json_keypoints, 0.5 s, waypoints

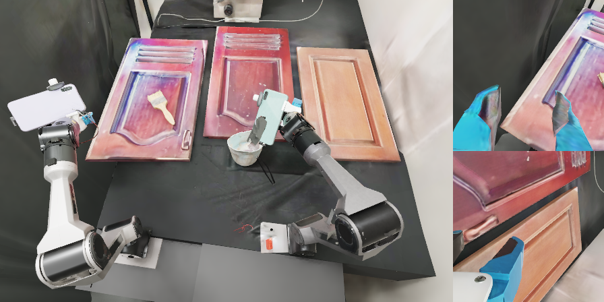R 387 -262 163, 73 -19 -65, 60 -26 75, 61. L 338 444 208, 68 36 -64, 47 -88 1, 58. Camera -160 -35 883, 48 0 -88, -1 -100 -1
{"right": {"points": [298.9, -239.1, 241.6, 362.7, -251.3, 133.0, 411.4, -272.2, 193.8]}, "left": {"points": [256.5, 400.6, 284.3, 356.8, 409.7, 208.4, 320.1, 478.1, 207.8]}}

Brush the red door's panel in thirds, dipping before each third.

{"right": {"points": [335.9, -169.8, 275.9, 407.9, -172.1, 171.8, 452.5, -145.5, 233.2]}, "left": {"points": [256.5, 400.6, 284.3, 356.9, 409.6, 208.4, 320.0, 478.4, 207.8]}}
